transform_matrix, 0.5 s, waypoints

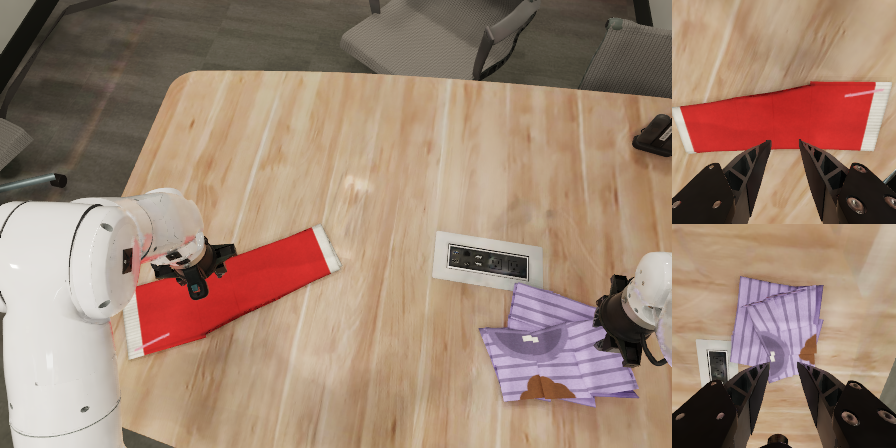R 419 -444 191, 0 0 -100, -100 -9 0, 34. L 397 273 127, 5 0 -100, -51 86 -3, 33. Camera 90 -53 1054, 45 10 -89, 21 -98 0
right matrix: 0.088 -0.996 0.000 0.419 -0.996 -0.088 0.000 -0.444 0.000 0.000 -1.000 0.191; gripper: 0.034
left matrix: -0.860 -0.508 0.053 0.397 -0.509 0.861 -0.003 0.273 -0.044 -0.030 -0.999 0.127; gripper: 0.033

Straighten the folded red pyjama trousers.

right matrix: 0.087 -0.996 0.001 0.419 -0.996 -0.087 -0.001 -0.444 0.001 -0.001 -1.000 0.190
left matrix: -0.834 -0.539 0.117 0.519 -0.542 0.840 0.010 0.124 -0.103 -0.055 -0.993 0.092; gripper: 0.034
